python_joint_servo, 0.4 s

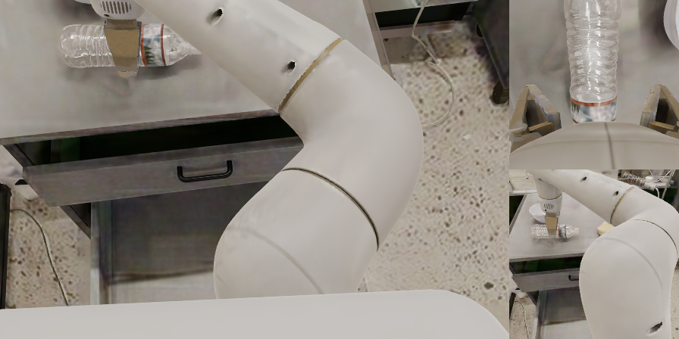R joints 33 27 16 53 -13 90 -42, 660 123 67, 19 11 -98, 98 -4 18, 118. Camera 151 -30 665, 43 -2 -90, -5 -100 0
arm.servo_j([0.583, 0.467, 0.285, 0.922, -0.225, 1.576, -0.742])
arm.gripper.move(0.118)

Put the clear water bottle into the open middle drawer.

arm.servo_j([0.607, 0.480, 0.220, 0.998, -0.179, 1.493, -0.754])
arm.gripper.move(0.077)
